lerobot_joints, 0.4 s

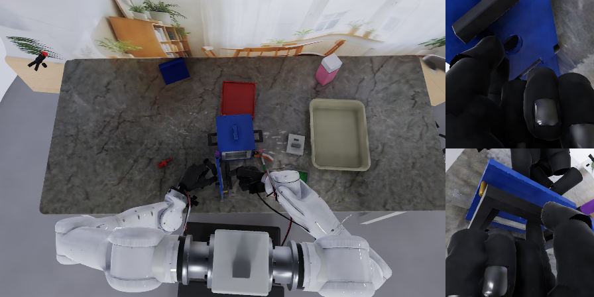R joints -93 -58 53 -113 62 46 -22, 314 24 109, 35 94 3, -1 -3 100, 9, tips -2 -135 206, 2 -143 192, -25 -123 111, 3 -113 108, 6 -116 93. L joints 76 -36 -9 -98 2 -9 54, 312 73 91, 10 -99 2, 99 10 -10, 0, tips 32 150 187, 32 149 173, -4 137 98, 19 125 96, 23 129 78. Camera -14 32 1277, 34 2 -94, 4 -100 0
{"right_j1.pos": -93.0, "right_j2.pos": -57.8, "right_j3.pos": 53.4, "right_j4.pos": -112.9, "right_j5.pos": 61.9, "right_j6.pos": 46.3, "right_j7.pos": -22.4, "right_grip.pos": 9, "right_thumb_x.pos": -2.0, "right_thumb_y.pos": -134.8, "right_thumb_z.pos": 206.4, "right_index_x.pos": 2.4, "right_index_y.pos": -143.4, "right_index_z.pos": 192.0, "right_middle_x.pos": -24.9, "right_middle_y.pos": -123.0, "right_middle_z.pos": 111.4, "right_ring_x.pos": 3.1, "right_ring_y.pos": -113.3, "right_ring_z.pos": 107.6, "right_little_x.pos": 5.7, "right_little_y.pos": -116.5, "right_little_z.pos": 92.9, "left_j1.pos": 76.0, "left_j2.pos": -36.3, "left_j3.pos": -8.7, "left_j4.pos": -97.6, "left_j5.pos": 1.9, "left_j6.pos": -9.1, "left_j7.pos": 54.2, "left_grip.pos": 0, "left_thumb_x.pos": 32.1, "left_thumb_y.pos": 150.0, "left_thumb_z.pos": 186.8, "left_index_x.pos": 31.8, "left_index_y.pos": 149.4, "left_index_z.pos": 173.5, "left_middle_x.pos": -4.0, "left_middle_y.pos": 136.9, "left_middle_z.pos": 98.0, "left_ring_x.pos": 19.2, "left_ring_y.pos": 125.1, "left_ring_z.pos": 96.4, "left_little_x.pos": 22.8, "left_little_y.pos": 128.9, "left_little_z.pos": 78.3}

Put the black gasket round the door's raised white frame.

{"right_j1.pos": -90.1, "right_j2.pos": -58.6, "right_j3.pos": 51.9, "right_j4.pos": -111.8, "right_j5.pos": 64.6, "right_j6.pos": 48.2, "right_j7.pos": -25.4, "right_grip.pos": 0, "right_thumb_x.pos": -2.1, "right_thumb_y.pos": -134.7, "right_thumb_z.pos": 206.5, "right_index_x.pos": 2.3, "right_index_y.pos": -143.5, "right_index_z.pos": 192.1, "right_middle_x.pos": -24.9, "right_middle_y.pos": -123.1, "right_middle_z.pos": 111.4, "right_ring_x.pos": 3.0, "right_ring_y.pos": -113.3, "right_ring_z.pos": 107.6, "right_little_x.pos": 5.7, "right_little_y.pos": -116.4, "right_little_z.pos": 93.0, "left_j1.pos": 76.0, "left_j2.pos": -36.3, "left_j3.pos": -8.7, "left_j4.pos": -97.6, "left_j5.pos": 1.9, "left_j6.pos": -9.1, "left_j7.pos": 54.2, "left_grip.pos": 0, "left_thumb_x.pos": 32.0, "left_thumb_y.pos": 150.1, "left_thumb_z.pos": 186.8, "left_index_x.pos": 31.8, "left_index_y.pos": 149.4, "left_index_z.pos": 173.5, "left_middle_x.pos": -4.2, "left_middle_y.pos": 137.0, "left_middle_z.pos": 97.9, "left_ring_x.pos": 19.2, "left_ring_y.pos": 125.1, "left_ring_z.pos": 96.3, "left_little_x.pos": 22.9, "left_little_y.pos": 128.9, "left_little_z.pos": 78.4}
